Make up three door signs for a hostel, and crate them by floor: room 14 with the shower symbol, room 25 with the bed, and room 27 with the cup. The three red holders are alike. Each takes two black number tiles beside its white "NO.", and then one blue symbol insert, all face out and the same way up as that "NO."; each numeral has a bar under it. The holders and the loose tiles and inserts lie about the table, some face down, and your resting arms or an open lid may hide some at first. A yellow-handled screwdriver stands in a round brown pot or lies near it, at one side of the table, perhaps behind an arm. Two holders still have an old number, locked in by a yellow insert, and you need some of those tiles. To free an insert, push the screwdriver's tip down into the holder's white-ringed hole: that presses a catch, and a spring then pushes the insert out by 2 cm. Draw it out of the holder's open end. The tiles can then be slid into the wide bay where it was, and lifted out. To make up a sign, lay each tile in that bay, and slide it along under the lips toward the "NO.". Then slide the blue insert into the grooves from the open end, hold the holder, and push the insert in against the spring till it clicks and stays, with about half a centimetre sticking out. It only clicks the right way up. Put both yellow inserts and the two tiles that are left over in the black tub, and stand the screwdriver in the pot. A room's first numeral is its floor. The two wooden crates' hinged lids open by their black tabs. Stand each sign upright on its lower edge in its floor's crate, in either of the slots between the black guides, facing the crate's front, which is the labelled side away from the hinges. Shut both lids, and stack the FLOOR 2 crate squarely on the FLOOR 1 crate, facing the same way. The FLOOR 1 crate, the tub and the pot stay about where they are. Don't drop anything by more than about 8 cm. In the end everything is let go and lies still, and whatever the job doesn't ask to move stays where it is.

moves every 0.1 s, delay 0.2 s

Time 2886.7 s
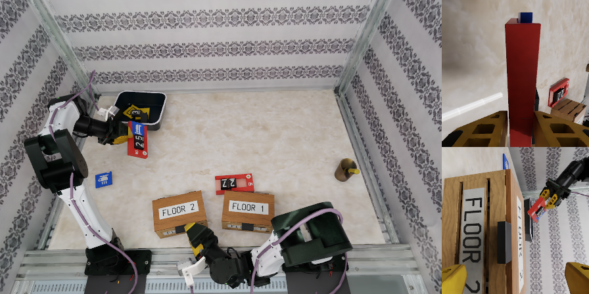C556 R471697303427518566495402521071 L414690385571568517568427504016

R491499504
R492498503
R491497505
R493497504
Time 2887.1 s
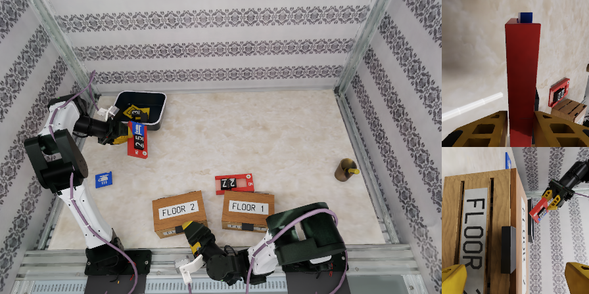C556 R469698305427519566493402520071 L414690385571568517569427504016

R494497504
R493497503
R493497505
R493497504500500503500
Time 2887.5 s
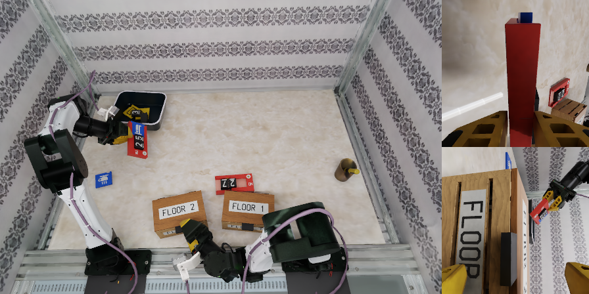C556 R467699307427519566493402520071 L414690385571568517569427504016

R496496502
R497495499
R498495499
R498495499
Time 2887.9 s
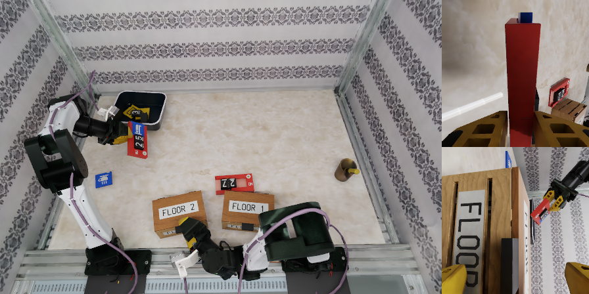C556 R466699308427519566493402520071 L414690385571568517569427504016

R498495499
R499496499
R499497499
hold
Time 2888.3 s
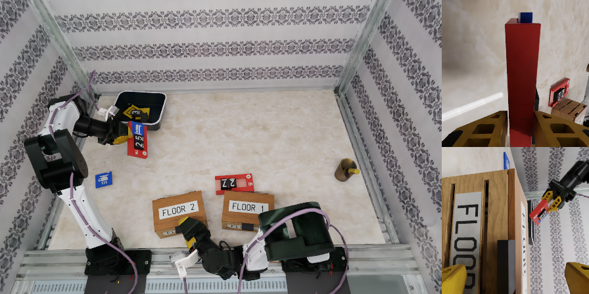C556 R465699308427517566495402520071 L414690385571568517569427504016

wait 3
R500493500
R499486501
R499479502499500499500
R500473502
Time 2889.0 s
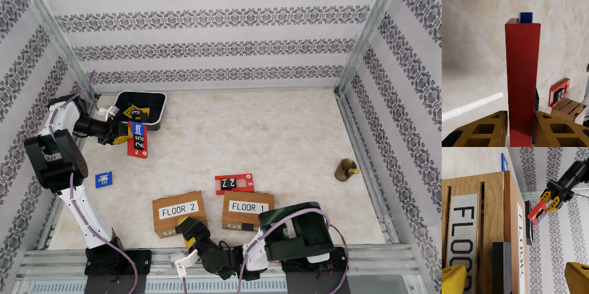C556 R465698308427517566495402520071 L414690385571568517569427504016

R501471503497500499500
R502475505495500497500
R502479508494501496500
R502478510493501497500
